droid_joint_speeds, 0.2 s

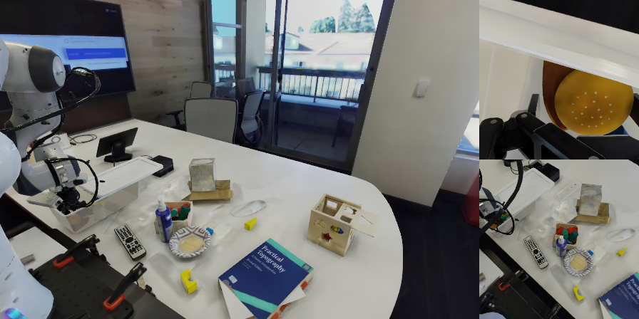R joints 42 57 9 -109 -34 161 66, 323 453 12, 1 -6 -100, -21 98 -6, 88. Camera -12 -520 669, 78 44 -43, 49 -87 0

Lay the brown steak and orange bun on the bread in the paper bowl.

[-0.03, 0.01, 0.02, 0.01, 0.00, 0.01, -0.02, 0.45]
